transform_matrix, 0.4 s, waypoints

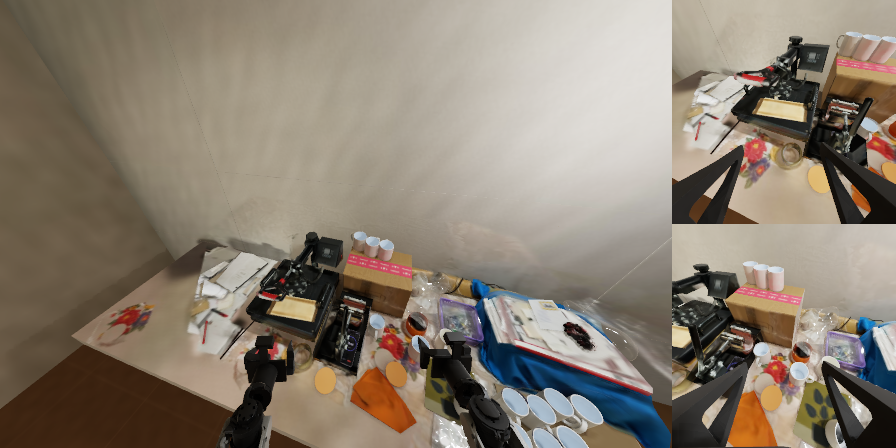R 442 -241 375, 92 0 -38, 0 -100 0, 89. L 440 258 366, 92 3 -40, 3 -100 -2, 89. Base. Head 0 33. Camera 150 59 1011, 84 0 -55, -1 -100 -2
right matrix: 0.380 -0.003 0.925 0.442 0.000 -1.000 -0.004 -0.241 0.925 0.001 -0.380 0.375; gripper: 0.089
left matrix: 0.400 0.028 0.916 0.440 -0.009 -0.999 0.035 0.258 0.917 -0.023 -0.399 0.366; gripper: 0.089
base: 0.000 0.000 0.000
head: 0.000 0.581

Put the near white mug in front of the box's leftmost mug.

right matrix: 0.380 -0.003 0.925 0.442 0.000 -1.000 -0.004 -0.241 0.925 0.001 -0.380 0.374
left matrix: 0.401 0.028 0.916 0.440 -0.009 -0.999 0.034 0.258 0.916 -0.022 -0.400 0.366
base: 0.019 -0.007 0.018
